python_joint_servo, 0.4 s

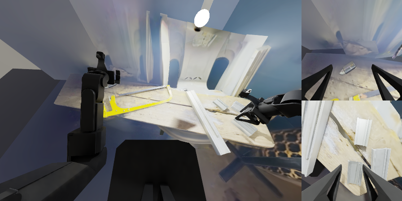R joints -32 87 67 -110 -69 13 47, 376 -409 61, 12 15 -98, 64 -77 -4, 53. L joints 12 -10 1 109 2 -3 -64, 598 265 124, 83 9 -55, 0 -99 -16, 99. Torso joints 195. Base. Camera 217 24 484, 50 2 -87, 0 -100 -2
right.servo_j([-0.559, 1.527, 1.170, -1.912, -1.202, 0.223, 0.820])
right.gripper.move(0.053)
left.servo_j([0.203, -0.180, 0.019, 1.897, 0.033, -0.044, -1.123])
left.gripper.move(0.099)
torso.move(0.195)
base.move(0.000, 0.000, 0.000)

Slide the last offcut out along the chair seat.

right.servo_j([-0.795, 1.110, 1.118, -1.675, -1.220, 0.539, 1.263])
right.gripper.move(0.024)
